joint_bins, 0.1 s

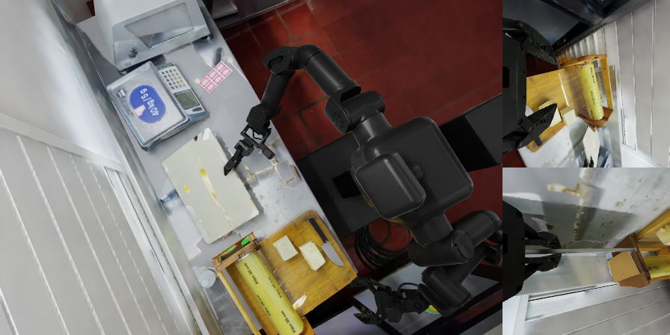R joints -12 -73 64 -97 19 3 -29, 434 -321 100, 85 38 -36, 39 0 92, 12. L joints 58 7 49 -160 27 48 -34, 259 333 253, 77 -23 -60, -26 -96 3, 95. Camera 431 -94 1454, -8 -14 -99, -89 46 0

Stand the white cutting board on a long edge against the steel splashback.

121 121 123 119 118 126 149 0 128 128 128 128 128 128 128 255
